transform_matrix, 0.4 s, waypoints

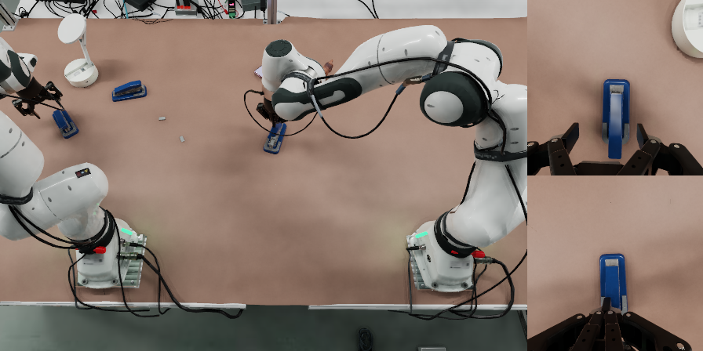R 393 -3 92, 0 0 -100, -31 -95 0, 0. L 446 811 85, -1 0 -100, 62 -79 0, 80. Camera -286 19 1137, 42 1 -91, 1 -100 -1
right matrix: 0.951 -0.309 -0.003 0.393 -0.309 -0.951 0.004 -0.003 -0.004 -0.003 -1.000 0.092; gripper: 0.000
left matrix: 0.788 0.616 -0.007 0.446 0.616 -0.788 -0.002 0.811 -0.007 -0.003 -1.000 0.085; gripper: 0.080

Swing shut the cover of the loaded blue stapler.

right matrix: 0.947 -0.321 -0.003 0.374 -0.321 -0.947 0.000 -0.007 -0.003 0.001 -1.000 0.080
left matrix: 0.787 0.616 -0.008 0.444 0.616 -0.787 -0.002 0.810 -0.007 -0.003 -1.000 0.084
